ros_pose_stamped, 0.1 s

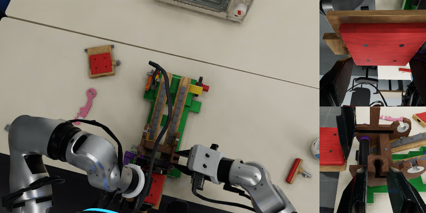R 212 -65 125, 4 87 -50, 100 -5 0, 20. L 140 -29 120, -3 -49 -87, 100 -4 -1, 66. Camera 143 -40 808, 25 6 -97, 23 -97 0
right_pose: {position: {x: 0.2121, y: -0.0649, z: 0.1253}, orientation: {x: -0.626, y: -0.597, z: -0.362, w: 0.347}}
right_gripper: {position: 0.0200}
left_pose: {position: {x: 0.1404, y: -0.0285, z: 0.1204}, orientation: {x: 0.698, y: 0.669, z: -0.186, w: 0.173}}
left_gripper: {position: 0.0658}

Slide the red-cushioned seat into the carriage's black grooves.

right_gripper: {position: 0.0000}
left_pose: {position: {x: 0.1450, y: -0.0287, z: 0.1211}, orientation: {x: 0.696, y: 0.671, z: -0.187, w: 0.176}}
left_gripper: {position: 0.0251}
